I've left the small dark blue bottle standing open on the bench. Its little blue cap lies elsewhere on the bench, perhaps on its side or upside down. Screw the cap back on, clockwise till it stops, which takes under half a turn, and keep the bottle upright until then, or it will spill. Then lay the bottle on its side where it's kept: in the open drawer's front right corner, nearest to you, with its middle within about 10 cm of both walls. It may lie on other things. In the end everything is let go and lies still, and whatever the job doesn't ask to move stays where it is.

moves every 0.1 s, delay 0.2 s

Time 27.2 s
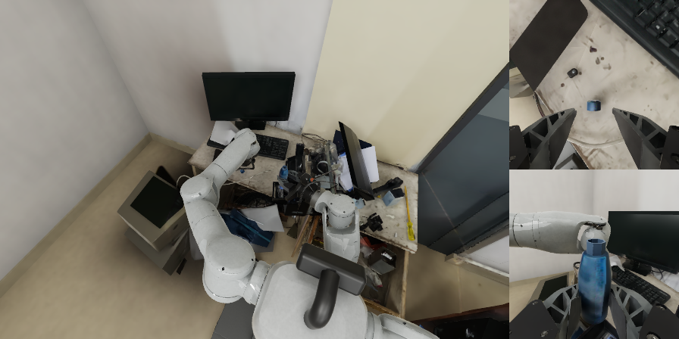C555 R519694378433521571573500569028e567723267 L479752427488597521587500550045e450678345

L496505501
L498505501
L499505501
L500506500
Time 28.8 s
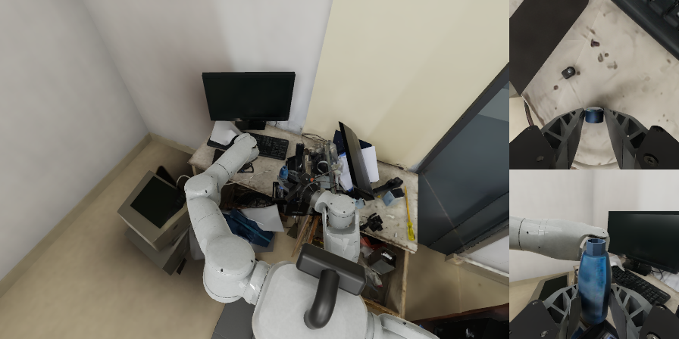C555 R519694378433521571573500569028e567723267 L478760428487597521586500551021e452677347

L500500500500500500480
L500500500500500499480
hold
hold
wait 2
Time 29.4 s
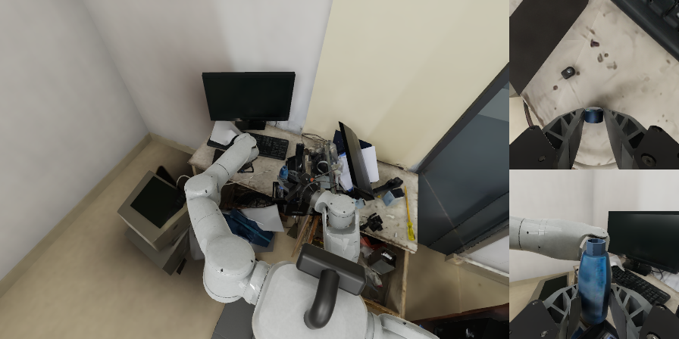C555 R519694378433521571573500569028e567723267 L479760428488597521586500551021e451677346

R502499500 L501495499501501500490
R504497500 L501489499
R505496500 L501484500502502500490
R503495500 L501487502
R502496500 L501488502504502499490
R502496500 L501486501506503499490
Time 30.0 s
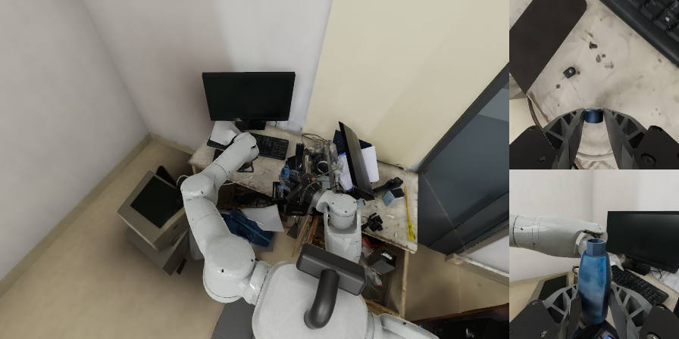C555 R521693378433521571573500568028e568723268 L479756428488597523587499549021e448676345

R503496500 L502484500506504498490
R503496500 L504484499506504498490
R502496500 L502486500506504499490
R502496500 L503487500506504499490
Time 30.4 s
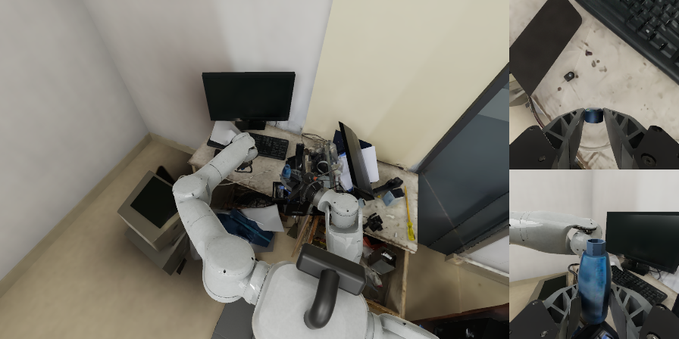C555 R522693378433521571573500569028e568723268 L480750428492595531589493544021e443674343

R503496499 L504486499506504498490
R503496499 L504485499506504498490
R503496500 L503484499507504499490
R502496500 L504486499506504499490
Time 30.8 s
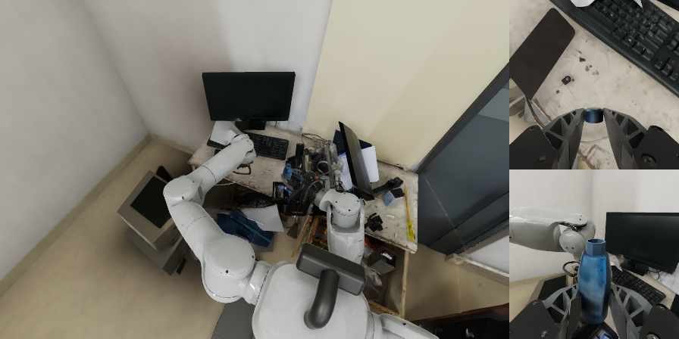C555 R523692378433521571573500568028e569722269 L481745427496592540592488538021e437672339

R503496500 L505487499506504498490
R503496500 L505486499506504498490
R503496500 L504485498506504499490
R502496500 L505484498507504499490
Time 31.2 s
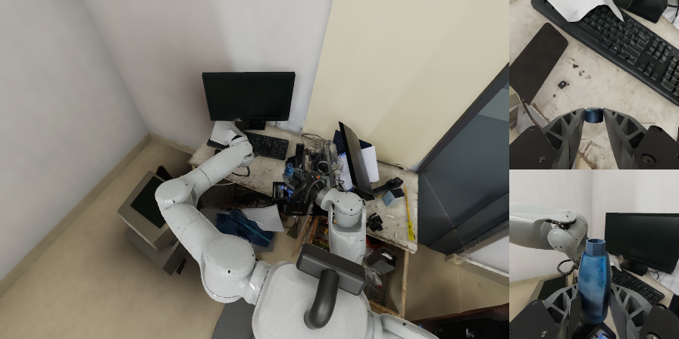C555 R524691379433521571573500568028e570722269 L483739427500588548594483531021e432670336

R502496500 L505485498507504498490
R501496499 L503491499504503499490
R502497499 L503491498503503499490
R502496500 L505487498505504499490
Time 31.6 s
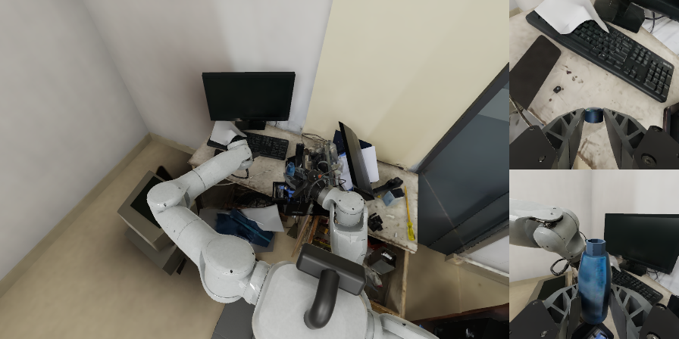C555 R525690379433521571573500568028e570722270 L484734426504584555595479525021e428668333

R503496500 L504485498506503499490
R502496500 L506486498506503498490
R502497500 L506486498506504498490
R501497500 L504489498504503499490
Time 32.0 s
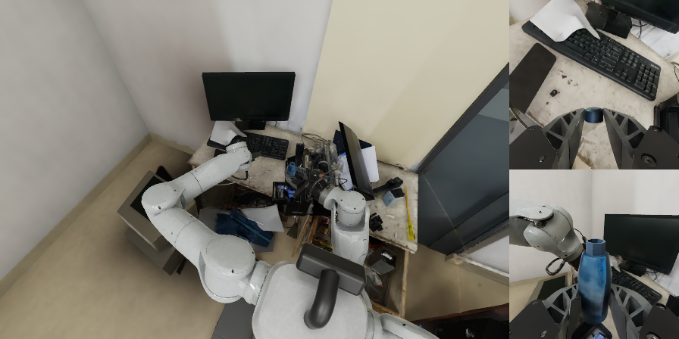C555 R526689379433521571573500568028e571722270 L487729425509579560595476518021e426666330

R502497500 L504489498504503499490
R502497500 L506487498506503499490
R503497500 L505486497506503499490
R502497500 L507486496505504499490
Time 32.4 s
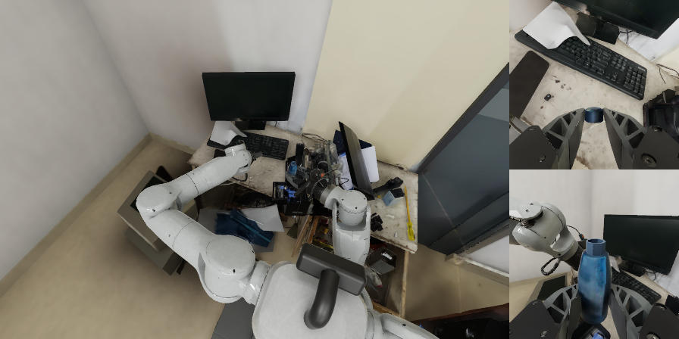C555 R527689379433521571573500568028e571722271 L488725424513575565596474511021e423664327

R502497500 L506485497506504499490
R502497499 L505487498505503498490
R502497500500501500490 L505489497505503499490
R502496500e495500500 L506487497506503499490
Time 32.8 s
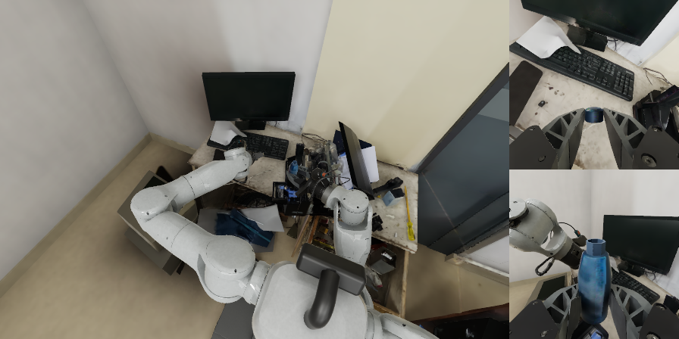C555 R528688379433521571573500569028e572721271 L491720422518570569596471504021e421663325

R502496500 L507487496505504499490
R501496499 L506487496505504499490
R502497499 L506486496505503498490
R502497500 L506487496505503498490
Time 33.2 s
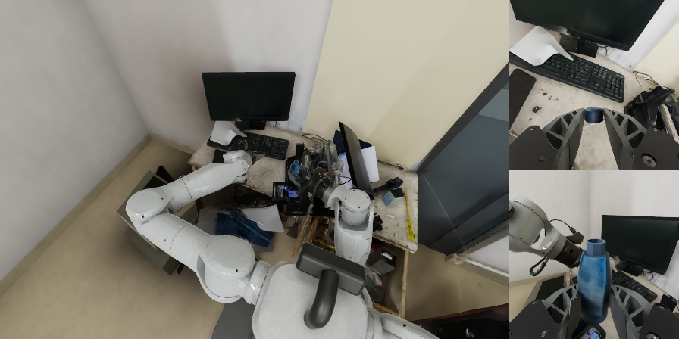C555 R529687379434521572574500568028e571721271 L494715421523564573595470496021e419661322

R502496500500501501490 L506487497506503499490
R502497500 L507487496505503499490
R501496500 L507488495505504499490
R501497500 L507486496506503499490
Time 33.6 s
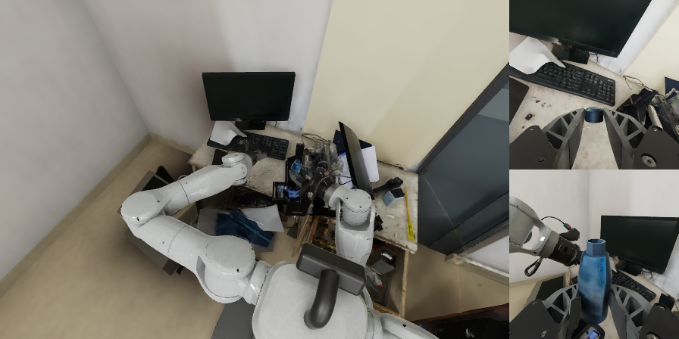C555 R530686379434521572574500567028e571721272 L497710419528558577594469490021e417660320

R501496500 L506487495505503499490
R502496499501500500490 L508488495505504499490
R501497499 L503492498503502499490
R501497500 L504492497503502499490
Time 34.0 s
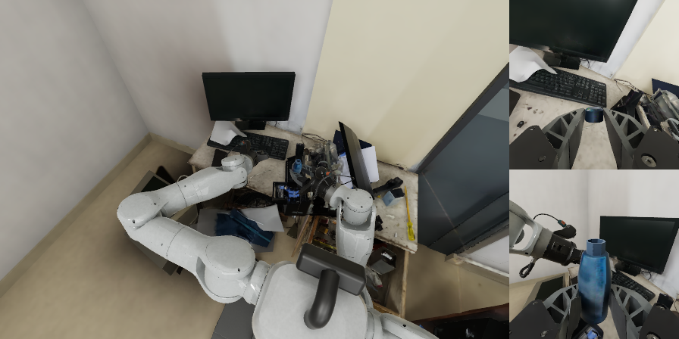C555 R531686379435521573574500567028e571721272 L500704417532551579593469482021e416658318

R502497500500501500490 L506489496505502499490
R502497500 L508488494505503499490
R502497500 L507489494504504499490
R502497500 L506488495505503499490
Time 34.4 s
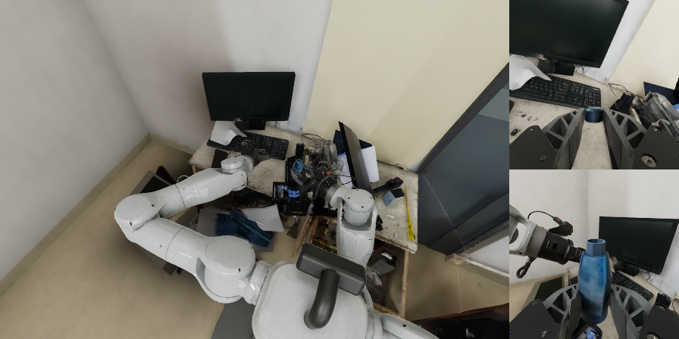C555 R532685379435521573575500566028e572721272 L502701415536547581592468477021e415657316

R502496500 L507487495505503499490
R502497500e495499501 L506492496503503499490
R502497500500501500490e494500501 L505491497504502499490
R501496500 L506489495505502499490
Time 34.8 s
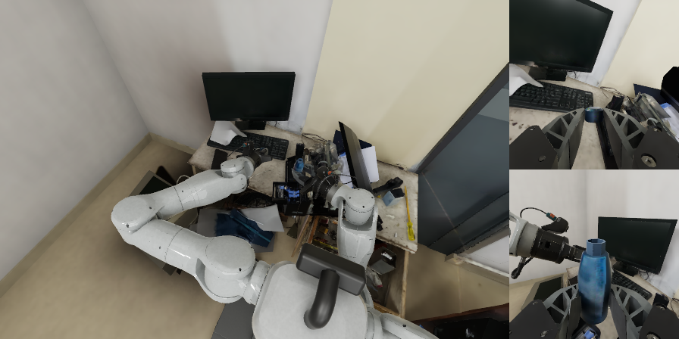C555 R533685379436521574575500566028e572721272 L505696413541541581590469471021e415656314

R501497499 L508489493505503499490
R501497500 L507489494504503499490
R501496500500501500490 L507490494504503499490
R502496500 L507488495505503499490
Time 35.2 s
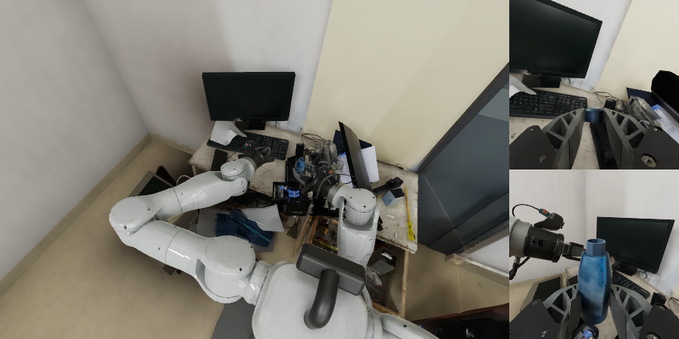C555 R533684380436521574576500565028e571721273 L508692411544535582589470465021e414656313

R501496500 L506490495504503499490
R501496500 L506490495504503499490
R501496499 L507489495505503499490
R502496499501501500490 L507489494505503498490
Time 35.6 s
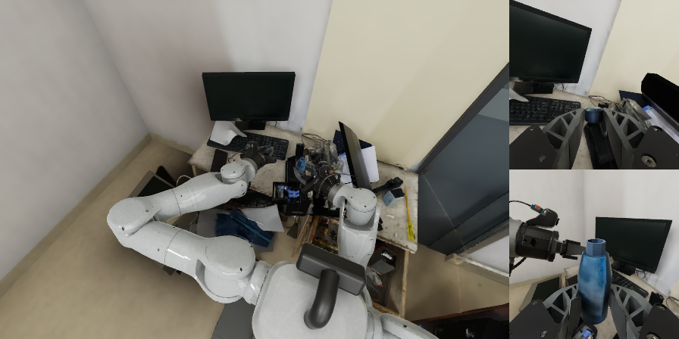C555 R534684380437522575577500564028e571721273 L511688409549530582587471459021e413655312

R502497500 L507490493504503498490
R502498500 L507490493504503499490
R502498500 L508489494505503499490
R502497500 L507490495504503499490
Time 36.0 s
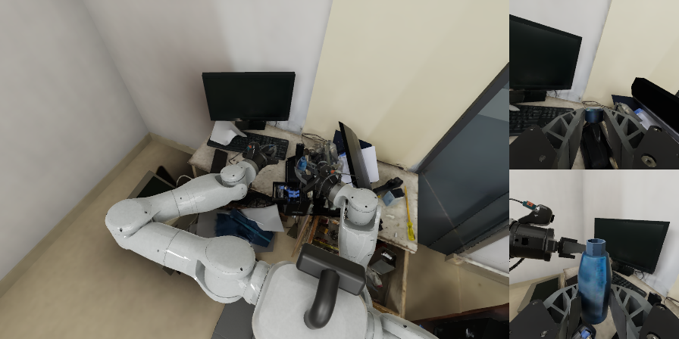C555 R535683380438521576577500564028e571721273 L514683406553523582584472453021e413654311

R502497500500501500490e495499501 L507491494504503499490
R502497500e494500501 L507489494505502499490
R500496499 L507489493504503499490
R501497499 L507490493504503499490
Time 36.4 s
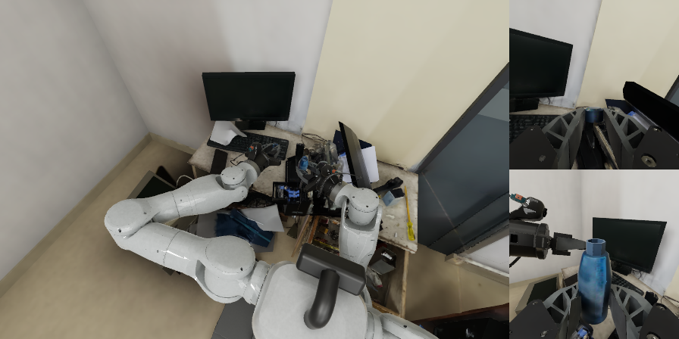C555 R536682380439521576578499563028e570720273 L517679404557517581582474448021e413654310

R501497500 L507488494505503499490
R501496500500501501490 L508489493505503499490
R501497500 L507489493505503499490
R501497500 L508489493504503499490
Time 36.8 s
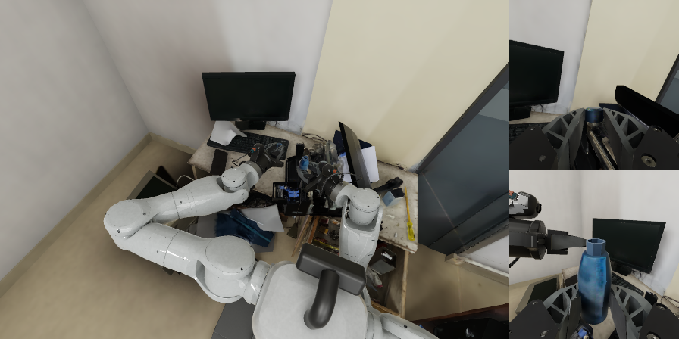C555 R537682380439521577578500562028e570720274 L520675401560511579579477443021e413654310

R502497500 L507489493504502499490
R502497500 L508488492505503498490
R501497500 L508488492505503498490
R501497499500501500490 L508490493504503499490
